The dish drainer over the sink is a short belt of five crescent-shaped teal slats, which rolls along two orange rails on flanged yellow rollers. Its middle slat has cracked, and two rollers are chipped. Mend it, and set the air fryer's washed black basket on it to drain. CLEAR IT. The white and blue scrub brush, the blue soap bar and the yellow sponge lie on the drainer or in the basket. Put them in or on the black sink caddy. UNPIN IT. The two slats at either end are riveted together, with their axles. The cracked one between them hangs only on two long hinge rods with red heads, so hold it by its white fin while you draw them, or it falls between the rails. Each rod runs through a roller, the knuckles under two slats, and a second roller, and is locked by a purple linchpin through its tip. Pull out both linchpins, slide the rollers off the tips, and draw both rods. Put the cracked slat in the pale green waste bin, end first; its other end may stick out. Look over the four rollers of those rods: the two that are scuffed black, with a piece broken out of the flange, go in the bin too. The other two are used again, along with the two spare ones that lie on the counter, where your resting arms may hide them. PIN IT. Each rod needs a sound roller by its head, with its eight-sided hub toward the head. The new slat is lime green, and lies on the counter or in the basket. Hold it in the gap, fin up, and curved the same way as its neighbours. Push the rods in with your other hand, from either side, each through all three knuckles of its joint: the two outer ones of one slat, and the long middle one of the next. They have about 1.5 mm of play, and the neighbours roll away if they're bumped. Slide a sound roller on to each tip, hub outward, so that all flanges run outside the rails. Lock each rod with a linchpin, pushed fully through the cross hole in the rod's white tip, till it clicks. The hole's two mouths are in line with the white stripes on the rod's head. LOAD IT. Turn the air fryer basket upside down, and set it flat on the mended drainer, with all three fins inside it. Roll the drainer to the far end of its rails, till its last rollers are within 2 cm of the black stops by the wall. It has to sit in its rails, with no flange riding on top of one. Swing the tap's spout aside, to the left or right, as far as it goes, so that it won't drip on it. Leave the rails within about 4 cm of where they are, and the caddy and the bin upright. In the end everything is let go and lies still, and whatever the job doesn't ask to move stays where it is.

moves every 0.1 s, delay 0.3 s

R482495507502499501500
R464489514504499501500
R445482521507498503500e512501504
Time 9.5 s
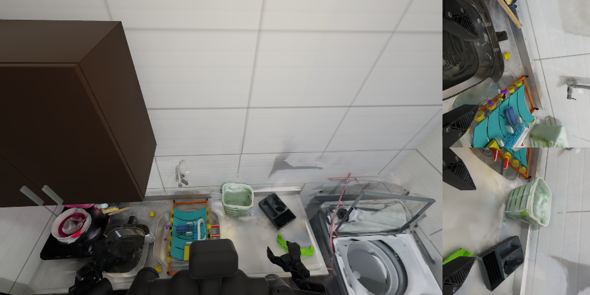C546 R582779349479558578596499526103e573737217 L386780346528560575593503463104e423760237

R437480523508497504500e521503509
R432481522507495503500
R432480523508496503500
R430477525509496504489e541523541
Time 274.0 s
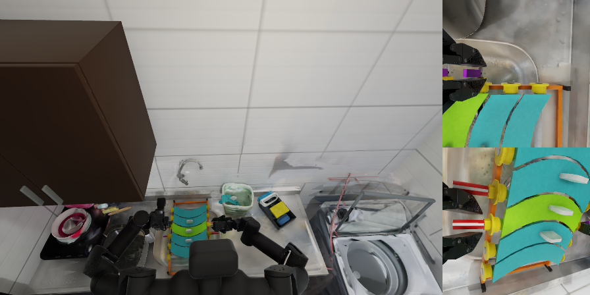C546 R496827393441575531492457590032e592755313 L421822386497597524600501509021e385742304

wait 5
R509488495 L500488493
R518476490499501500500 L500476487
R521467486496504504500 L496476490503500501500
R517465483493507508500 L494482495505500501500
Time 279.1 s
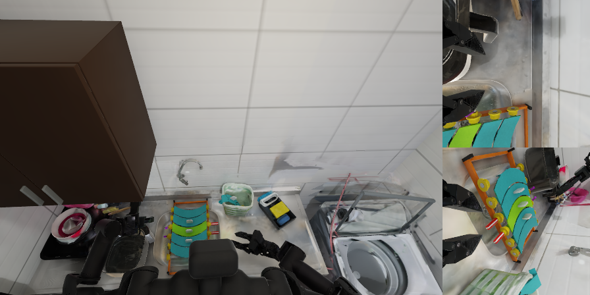C546 R528800362424550542549500587039e623729273 L392796387499586550600499503062e378740282

L466505505
L484502503
L494500500
hold
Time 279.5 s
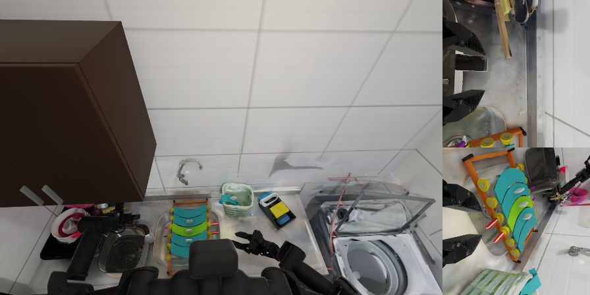C546 R528800362424550542549500587039e623729273 L372798391499586550600500503062e372730283

hold
hold
hold
hold
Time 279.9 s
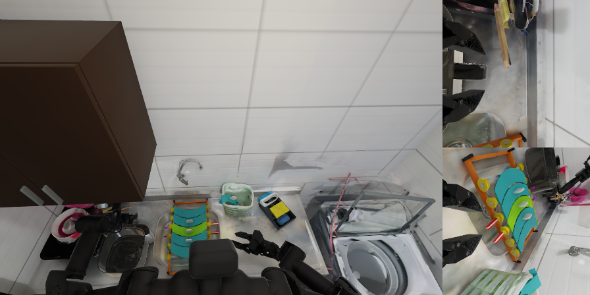C546 R528800362424550542549500587039e623729273 L369798392498587550600500503062e372728284

hold
L500510505
L499520509
L499525506
L501523505
L501523503
L501523502
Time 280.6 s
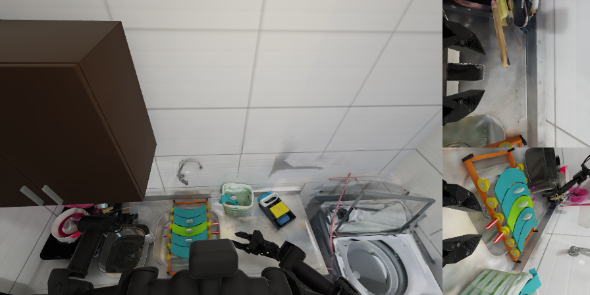C546 R528800362424550542549500587039e623729273 L368804394498586550600500502062e372729285

L501515501499501500460
L501506500499501500460
L500500501500500500460
L500501500500500500466
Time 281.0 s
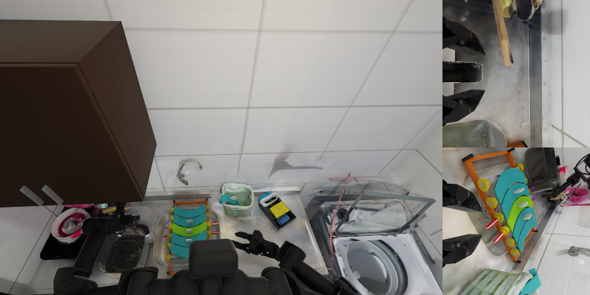C546 R528800362424550542549500587039e623729273 L369811395499587550600500502054e374732287

L501501499500500500469
L500501499500500500469
L500501499500500500469
hold
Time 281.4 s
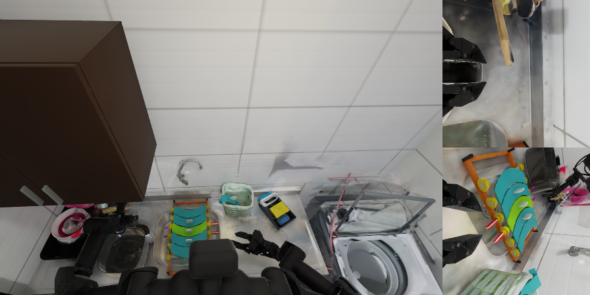C546 R528800362424550542549500587039e623729273 L369811395499587550600500502032e374732287

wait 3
L501483496506500500490
L502464492512500500490
L504448487517501501490
L504442484520502502490
